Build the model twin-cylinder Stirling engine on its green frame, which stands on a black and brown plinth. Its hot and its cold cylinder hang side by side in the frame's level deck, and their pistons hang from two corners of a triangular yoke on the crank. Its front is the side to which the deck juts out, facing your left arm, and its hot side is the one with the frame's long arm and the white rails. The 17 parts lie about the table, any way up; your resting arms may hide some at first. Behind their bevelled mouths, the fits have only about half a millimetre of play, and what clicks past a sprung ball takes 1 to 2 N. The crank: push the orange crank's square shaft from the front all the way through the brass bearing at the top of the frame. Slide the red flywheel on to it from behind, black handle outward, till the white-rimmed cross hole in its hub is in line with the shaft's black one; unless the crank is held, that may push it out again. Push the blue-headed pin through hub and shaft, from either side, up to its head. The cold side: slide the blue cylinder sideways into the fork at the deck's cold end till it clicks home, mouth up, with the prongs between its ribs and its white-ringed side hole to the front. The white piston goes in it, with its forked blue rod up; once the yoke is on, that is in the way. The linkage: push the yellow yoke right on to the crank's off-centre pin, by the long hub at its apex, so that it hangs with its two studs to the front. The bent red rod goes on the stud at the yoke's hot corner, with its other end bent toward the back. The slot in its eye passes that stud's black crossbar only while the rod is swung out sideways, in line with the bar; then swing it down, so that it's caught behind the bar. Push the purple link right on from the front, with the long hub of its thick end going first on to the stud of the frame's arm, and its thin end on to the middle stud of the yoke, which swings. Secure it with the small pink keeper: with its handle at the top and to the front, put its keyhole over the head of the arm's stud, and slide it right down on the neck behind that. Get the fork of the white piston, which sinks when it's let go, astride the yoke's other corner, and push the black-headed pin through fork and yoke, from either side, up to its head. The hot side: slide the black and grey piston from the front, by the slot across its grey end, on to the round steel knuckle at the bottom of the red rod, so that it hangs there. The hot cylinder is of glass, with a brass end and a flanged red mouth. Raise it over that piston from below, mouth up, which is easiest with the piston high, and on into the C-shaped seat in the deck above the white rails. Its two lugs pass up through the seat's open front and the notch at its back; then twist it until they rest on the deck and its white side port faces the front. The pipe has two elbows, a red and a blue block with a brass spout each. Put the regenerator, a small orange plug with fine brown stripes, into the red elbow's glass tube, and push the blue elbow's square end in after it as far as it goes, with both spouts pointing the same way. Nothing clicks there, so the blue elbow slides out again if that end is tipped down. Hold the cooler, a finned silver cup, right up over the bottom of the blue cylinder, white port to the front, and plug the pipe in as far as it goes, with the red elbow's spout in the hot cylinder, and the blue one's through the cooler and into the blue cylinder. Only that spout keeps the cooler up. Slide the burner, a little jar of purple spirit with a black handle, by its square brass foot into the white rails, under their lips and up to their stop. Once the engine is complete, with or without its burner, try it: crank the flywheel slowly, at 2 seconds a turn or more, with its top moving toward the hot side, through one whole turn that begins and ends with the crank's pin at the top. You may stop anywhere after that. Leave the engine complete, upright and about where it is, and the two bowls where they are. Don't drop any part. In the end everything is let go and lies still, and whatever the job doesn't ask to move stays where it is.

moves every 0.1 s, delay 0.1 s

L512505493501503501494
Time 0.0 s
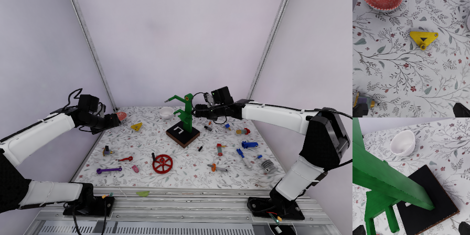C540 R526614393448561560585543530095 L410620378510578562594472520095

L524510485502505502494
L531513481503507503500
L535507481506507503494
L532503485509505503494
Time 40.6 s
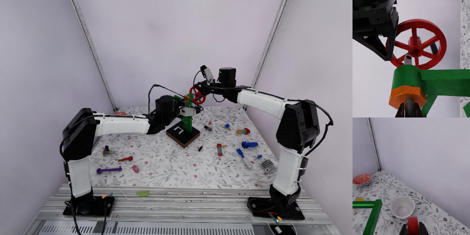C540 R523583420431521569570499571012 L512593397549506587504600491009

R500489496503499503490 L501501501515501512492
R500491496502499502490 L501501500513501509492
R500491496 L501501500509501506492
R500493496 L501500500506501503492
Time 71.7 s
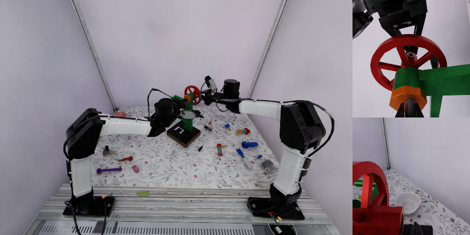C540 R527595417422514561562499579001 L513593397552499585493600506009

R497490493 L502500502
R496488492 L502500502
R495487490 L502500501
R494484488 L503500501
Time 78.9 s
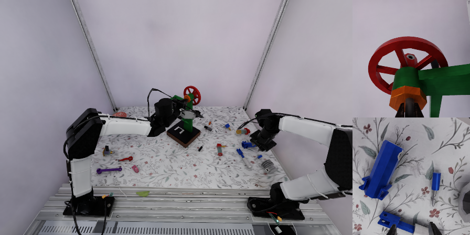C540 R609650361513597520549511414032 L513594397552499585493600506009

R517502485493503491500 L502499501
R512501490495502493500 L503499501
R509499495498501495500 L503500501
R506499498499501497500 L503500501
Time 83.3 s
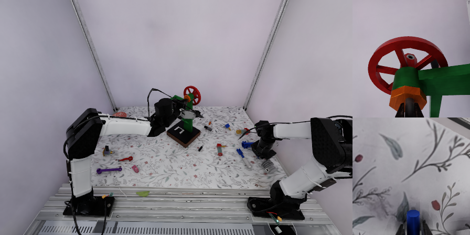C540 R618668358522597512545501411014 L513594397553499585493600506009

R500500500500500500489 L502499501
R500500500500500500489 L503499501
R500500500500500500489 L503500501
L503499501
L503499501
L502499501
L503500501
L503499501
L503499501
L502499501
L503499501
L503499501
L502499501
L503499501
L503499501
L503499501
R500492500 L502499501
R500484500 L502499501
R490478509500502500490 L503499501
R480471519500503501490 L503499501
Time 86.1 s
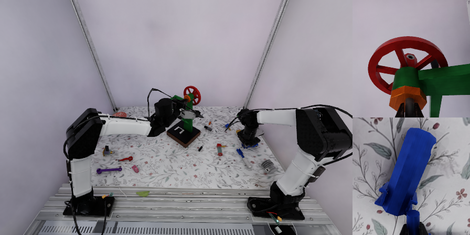C540 R600660374519598511541502409011 L513594397553499585493600506009

R471492527499511499490 L503499501
R471493526499511499490 L503499501
R471495526499511498490 L503499501
R471497525499511498490 L503499501
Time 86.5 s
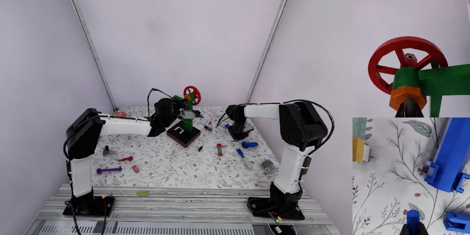C540 R589660384519598509535502406011 L513594397553499585493600506009

R473497525499510498490 L502499501
R473500524499510497490 L503499501
R475500522499510497490 L503500501
R477500520499510497490 L503499501
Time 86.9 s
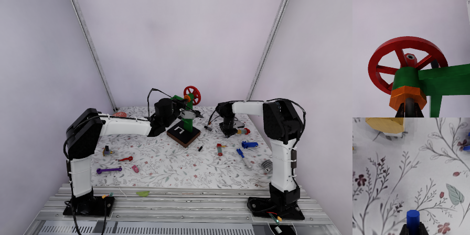C540 R579662393519598508529502404011 L513594397553499585493600506009

R485499513499508496490 L503499501
R490499509499507496490 L502499501
R494500506499506496490 L502499501
R495500507499505496490 L503499501
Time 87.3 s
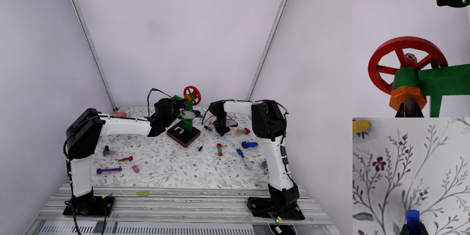C540 R572664399520598507524502403011 L513594397553499585493600506009

R495501506500505496490 L503499501
R497498504500504496490 L502499501
R500498502500503496490 L502499501
R502498502501503497490 L502499501
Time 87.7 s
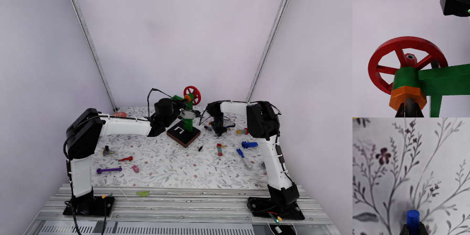C540 R570667401520598505522501402011 L513594397553499585493600506009

R503500502501503497490 L503499501
R503502503501502497490 L503499501
R504503502501502497490 L502499501
R504502502501502497490 L503499501
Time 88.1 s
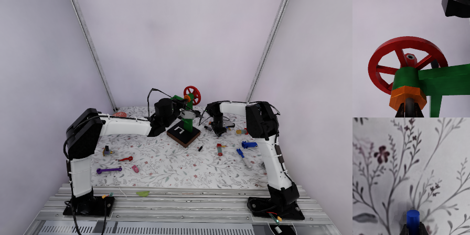C540 R570668400521598505522500402011 L513594397553499585493600506009

R504500502501502497490 L503499501
R504499500501502497490 L502499501
R504499500500502497490 L503499501
R505499500500502496490 L503499501
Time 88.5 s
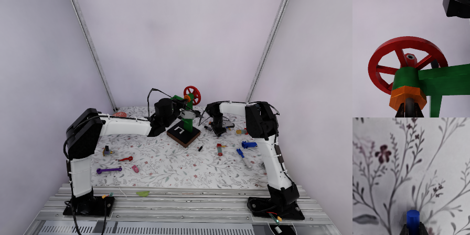C540 R569668401520598505521501402011 L513594397553499585493600506009

R504499500500502497490 L503499501
R503499500 L503499501
L503499501
L503499501
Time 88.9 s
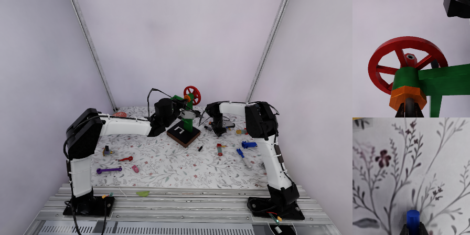C540 R570668401522597506520501402011 L513594397553499585493600506009

L502499501
L503499501
L503499501
L503499501
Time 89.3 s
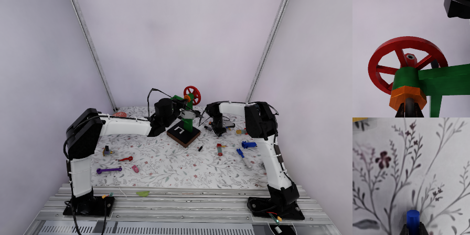C540 R571668401523597506519501402011 L513594397553499585493600506009

R500499499500499500529 L503499501
R500499500500499500529 L503499501
R500499500500499500525 L503499501
L502499501
L503500501
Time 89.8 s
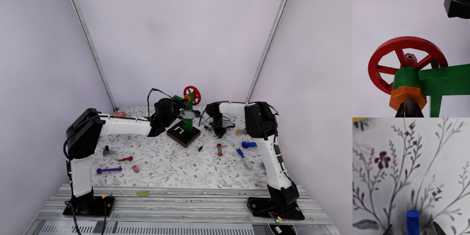C540 R571668401523597505519501402039 L513594397553499585493600506009

L503499501
L503499501
R499495499 L503499501
R498490498500500500500 L503499501
R496480498 L502499501
R493471498 L502499501
R493469501502495501500 L503499501
R495471501503489501500 L503500501
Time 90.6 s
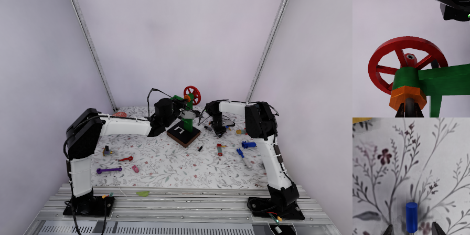C540 R569665401524597505521500402039 L513594397553499585493600506009

R499477500504482501500 L503499501
R501478502506477501500 L503499501
R503481502507473501500 L503499501
R502485507508472501500 L502499501
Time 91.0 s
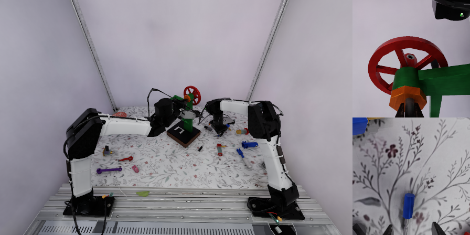C540 R569661399523597507535499406039 L513594397553499585493600506009

R501488510508471502500 L503499501
R501489511509470502500 L503499501
R501489511509470502500 L503499501
R502488512509471503500 L502499501
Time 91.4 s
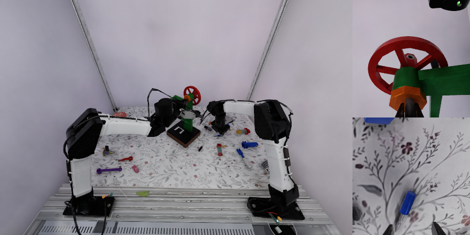C540 R569661398520597515559501419039 L513594397553499585493600506009

R502486514510471504500 L503499501
R501487514510471505500 L502499501
R500488512509470505500 L502499501
R498488513509470506500 L502499501
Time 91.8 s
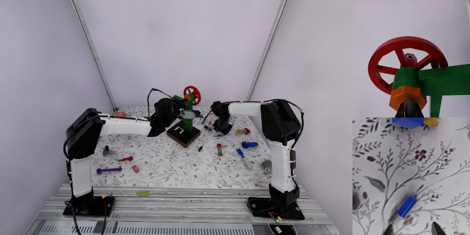C540 R570660398514596523578503438039 L513594397553499585493600506009

R497488513509470506500 L503499501
R497488512509470506500 L502499501
R497487511510469506500 L503499501
R497486511510469506500 L503499501
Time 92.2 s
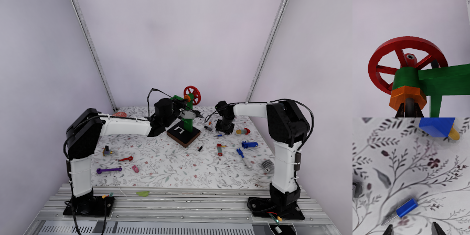C540 R571660398506596527592506461039 L513594397553499585493600506009

R497486511510469506500 L503499501
R496485512510469506500 L502499501
R495487510509477506500 L502499501
R494487509508484505500 L503499501
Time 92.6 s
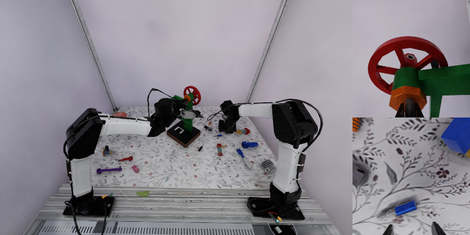C540 R572659398496595530599508487039 L513594397553499585493600506009

R493488508508491505500 L503499501
R493488507507495505500 L502500501
R494488507507497506500 L503499501
R495487507507498506500 L503499501
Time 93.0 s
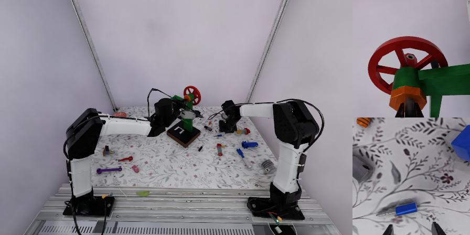C540 R572659398493595531600508496039 L513594397553499585493600506009

R496488507506498505500 L502499501
R498491507505499504500 L502499501
R499497504 L502499501
R500502501 L503499501
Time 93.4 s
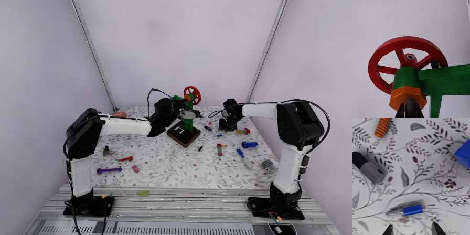C540 R571655400488593536599513499039 L513594397553499585493600506009

R500503499 L502499501
R501502499 L502499501
L503499501
L503499501
R501502499 L503499501
L502499501
L503499501
L503499501
R501502499 L503499501
R502501499500493499500 L503499501
R503500500501485499500 L503499501
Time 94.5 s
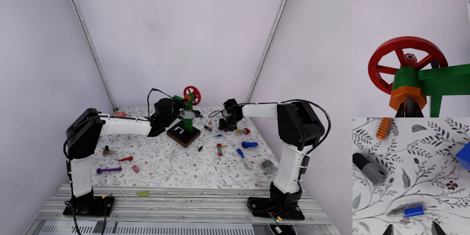C540 R570655400487592536599514499039 L513594397553499585493600506009

R503499500502478499500 L503499501
R502498500503474500500 L503499501
R499498499504471500500 L503499501
R498497499504469500500 L502499501
